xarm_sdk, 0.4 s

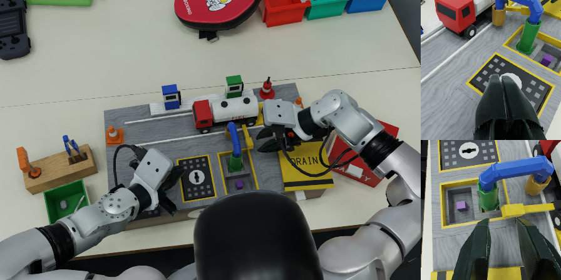R 298 -100 137, 7 70 -71, 99 -12 -1, 24. L 262 71 135, 57 -68 -46, -76 -65 0, 0. Camera -55 55 849, 46 -7 -88, -14 -99 0
right.set_servo_cartesian([298.2, -100.0, 136.8, -179.0, -44.7, 82.6])
right.set_gripper_position(245)
left.set_servo_cartesian([261.9, 70.7, 135.1, 179.6, -62.8, -49.4])
left.set_gripper_position(0)

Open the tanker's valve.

right.set_servo_cartesian([298.8, -106.3, 184.2, -179.7, -45.2, 83.8])
right.set_gripper_position(247)
left.set_servo_cartesian([261.8, 70.7, 135.1, 179.5, -62.7, -49.3])
